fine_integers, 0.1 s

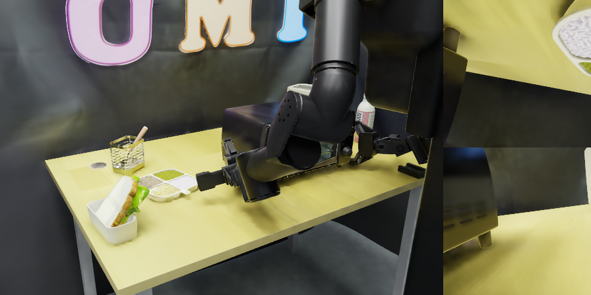R 283 -146 70, 93 32 -16, -20 9 -98, 107. L 364 257 66, 93 -32 -17, 23 14 96, 107. Camera -618 888 533, 80 -49 -34, -53 -85 0
28342,-14634,7010,-13809,11554,-7918,10660,36361,25702,6621,13535,11955,7503,10660

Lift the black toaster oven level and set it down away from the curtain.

27932,-15614,8264,-13818,12565,-8215,10660,35887,26695,7925,13497,12813,7828,10588
